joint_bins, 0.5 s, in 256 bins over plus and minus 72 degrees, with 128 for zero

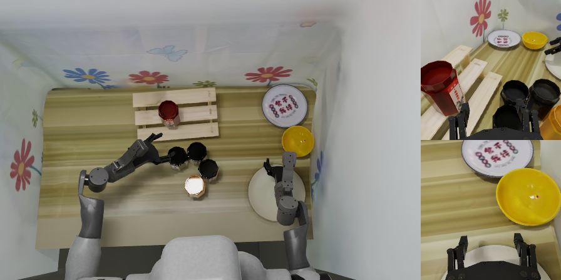R joints -26 12 -3 -115 22 40 -18, 392 -261 69, 74 -6 -67, -8 -100 0, 72. L joints 3 33 4 -102 -17 20 -51, 441 140 187, 51 -78 -36, -84 -55 2, 72. Camera 129 -7 1502, 24 0 -97, -3 -100 0

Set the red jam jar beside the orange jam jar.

128 128 128 128 128 128 128 255 99 131 135 138 135 156 128 255
